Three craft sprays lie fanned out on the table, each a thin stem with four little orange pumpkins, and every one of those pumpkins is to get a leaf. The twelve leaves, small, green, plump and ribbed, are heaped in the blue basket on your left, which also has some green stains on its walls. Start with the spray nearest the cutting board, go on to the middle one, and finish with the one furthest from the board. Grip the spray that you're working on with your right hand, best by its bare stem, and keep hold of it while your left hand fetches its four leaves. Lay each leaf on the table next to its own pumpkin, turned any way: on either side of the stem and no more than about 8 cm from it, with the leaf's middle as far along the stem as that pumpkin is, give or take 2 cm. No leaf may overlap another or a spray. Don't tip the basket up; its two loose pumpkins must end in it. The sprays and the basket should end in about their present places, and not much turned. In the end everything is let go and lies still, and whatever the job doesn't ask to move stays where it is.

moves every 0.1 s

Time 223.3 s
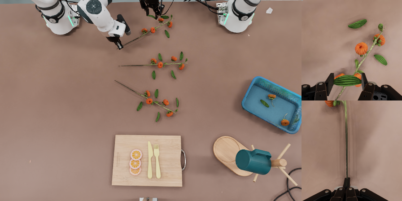C570 R451764428517598510547500412001e388603439 L497742462500600496586498450055e590602453

L472565522504504500490
L479564513504501500490
L484552506504500500490
L485539503503499501490
L486525502
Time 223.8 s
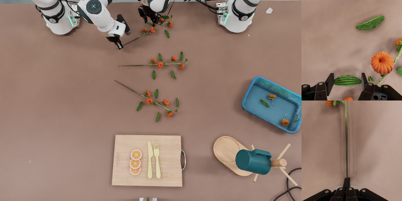C570 R451764428517598510547500412001e388603439 L494763466502600499585498447055e574613446

L486515502
L488509502
L488505502
L489504502
L489503502
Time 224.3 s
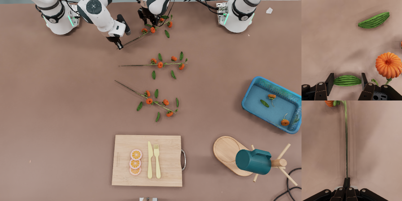C570 R451764428517598510547500412001e388603439 L493765466502600499585498447055e572615445

L490503502
L490503502
L490503502
L491503502
L494503502
L496502501
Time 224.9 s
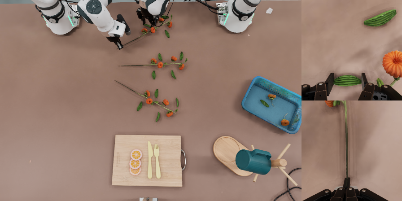C570 R451764428517598510547500412001e388603439 L491766466500600500585500448055e571616445

hold
hold
hold
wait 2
L500500500500500500514
L500500500500500500514
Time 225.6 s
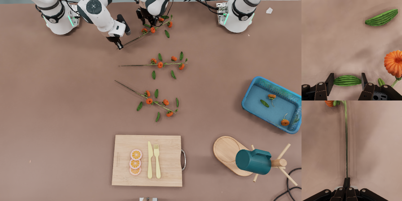C570 R451764428517598510547500412001e388603439 L491766466500600500585500448057e570617445

L500500500500500500514
L501500500500500500509
L501490500
L501481500
L502457498
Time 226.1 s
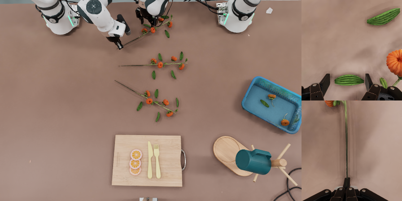C570 R451764428517598510547500412001e388603439 L490766467500600500585500448069e570617445

L504435497
L512422486500494499500
L519417475499488498500
L531430458499481498500
L540444447500476498500
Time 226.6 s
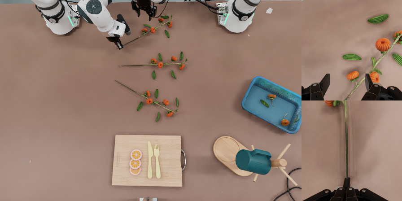C570 R451764428517598510547500412001e388603439 L487742459498600500592502461069e584606447

L547465438501471498500
L549479434501468498500
L548490435501464498500
L546495437502462498500
L542496441502460499500
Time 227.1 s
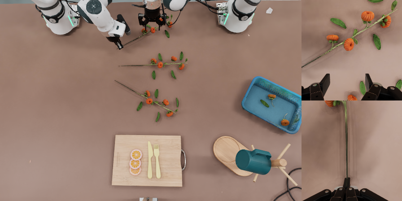C570 R451764428517598510547500412001e388603439 L499736433500600499600500502069e595601448

L539495443502459500500
L537494445501458500495
L537494447501458501495
L537493450502457501492
L538494452502457501500
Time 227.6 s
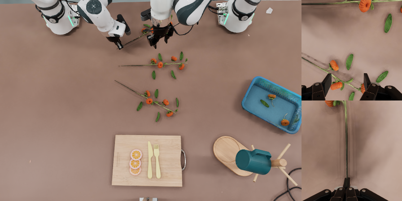C570 R451764428517598510547500412001e388603439 L510736408501600498585500553062e599600445

L540493454502456501495
L541493456502456501500
L542493458502455502500
L542493460502455502500
L544493462502455502495
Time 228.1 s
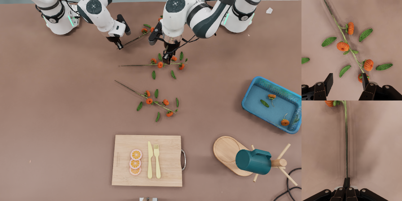C570 R451764428517598510547500412001e388603439 L523737387502600499543501590058e602600441

L545493465502455502495
L546492467501455502493
L547492469501454502500
L549492472501454503495
L551493474501454503500
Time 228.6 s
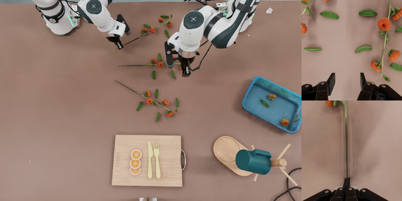C570 R451764428517598510547500412001e388603439 L539736370502600498486502599050e606600439

L553493476502455503495
L554493479502455503500
L555493482502455503495
L556493484501455503500
L557493487501455503495
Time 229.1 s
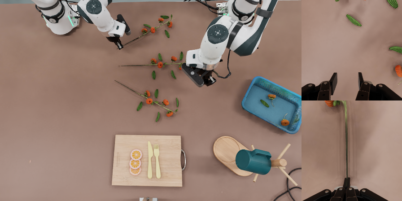C570 R451764428517598510547500412001e388603439 L559737356503600499435503576043e610600437

L558493489501455504500
L559492492501455504495
L560492494501456504500
L561493496501456504495
L561493498500457504500
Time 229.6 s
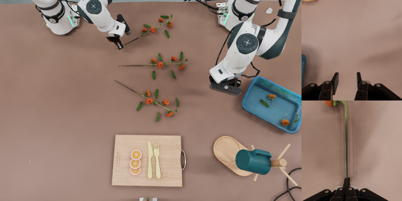C570 R451764428517598510547500412001e388603439 L582736347503600499404503529037e615599436

L562493500500457504500
L563493501500458504500
L564493501500459504500
L564493500500459505500
L565494500500460505500
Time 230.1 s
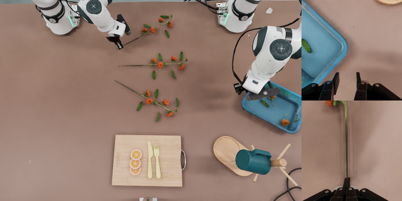C570 R451764428517598510547500412001e388603439 L608736342504600500403504476035e621599436

L566494499500462505500
L565494497499464504500
L563493494499467504500
L554494493499472504500
L546496493500477505500
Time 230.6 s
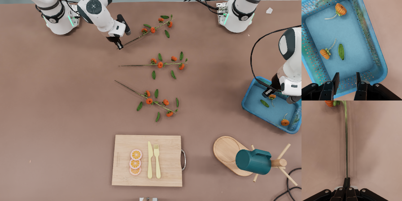C570 R451764428517598510547500412001e388603439 L636735339504600499421502439035e626599436

L532499495501484505500
L521501496501490505500
L509502498502494504500
L502502500502496504500
L497501502502497504500
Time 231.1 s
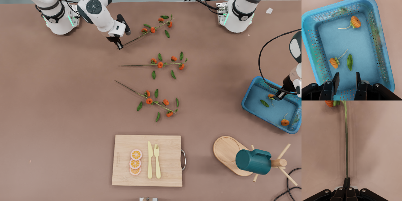C570 R451764428517598510547500412001e388603439 L645735337504600498427502431035e627600433

L496500503502498505500
L496499504502498505500
L496499504502498505500
L495499504502499505500
L495500504501499505500
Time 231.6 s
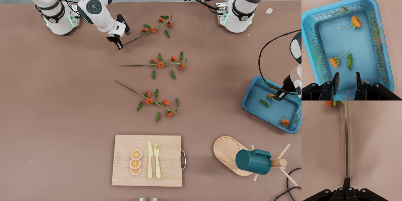C570 R451764428517598510547500412001e388603439 L645735337502600499428501430035e627600433

L496500503501500504500
L497500502
L498499502
L497499501
L498499500
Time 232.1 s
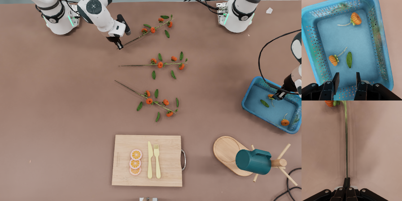C570 R451764428517598510547500412001e388603439 L644735337500600500428500430035e628600433

hold
hold
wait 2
L501507500
L501514500
L503533500500499500500
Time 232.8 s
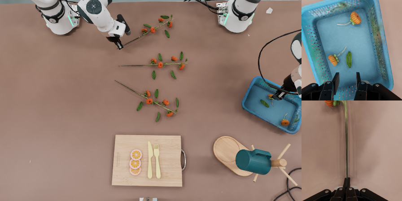C570 R451764428517598510547500412001e388603439 L644736338499600501428500430035e628601432

L505550499
L505561498499498499500
L505565498
L503556499
L502546498
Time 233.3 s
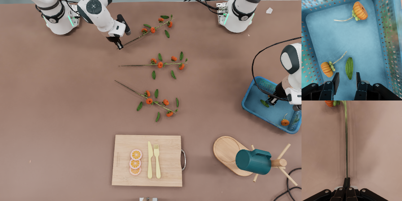C570 R451764428517598510547500412001e388603439 L645755338499600501430500429035e628607420

L501532497
L502523495
L502516495
L502512495
L501510496
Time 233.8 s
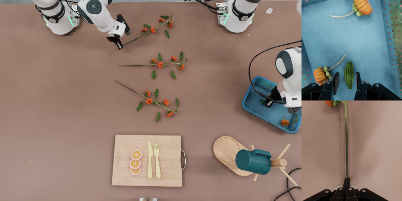C570 R451764428517598510547500412001e388603439 L645763338499600501430500429035e628611414

L501509496
L501507496
L501506496
L501504497
L501504497
